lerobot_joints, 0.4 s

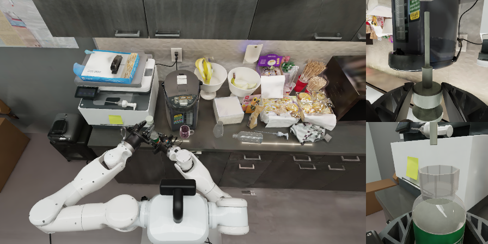R joints -74 -82 48 -108 17 34 2, 466 174 133, 65 74 -17, 75 -66 1, 35. L joints -1 6 10 -136 96 8 -7, 445 163 299, 84 -54 0, 54 84 -4, 35. Camera -174 -25 1209, 57 2 -82, 2 -100 -1
{"right_j1.pos": -73.6, "right_j2.pos": -81.8, "right_j3.pos": 48.1, "right_j4.pos": -108.1, "right_j5.pos": 17.1, "right_j6.pos": 33.9, "right_j7.pos": 1.7, "right_grip.pos": 40, "left_j1.pos": -0.6, "left_j2.pos": 6.2, "left_j3.pos": 10.2, "left_j4.pos": -135.6, "left_j5.pos": 95.9, "left_j6.pos": 7.8, "left_j7.pos": -7.1, "left_grip.pos": 40}

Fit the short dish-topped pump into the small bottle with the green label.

{"right_j1.pos": -73.8, "right_j2.pos": -81.9, "right_j3.pos": 47.8, "right_j4.pos": -108.6, "right_j5.pos": 17.1, "right_j6.pos": 34.5, "right_j7.pos": 1.4, "right_grip.pos": 23, "left_j1.pos": -0.3, "left_j2.pos": 5.4, "left_j3.pos": 10.3, "left_j4.pos": -134.8, "left_j5.pos": 98.0, "left_j6.pos": 8.3, "left_j7.pos": -4.9, "left_grip.pos": 24}
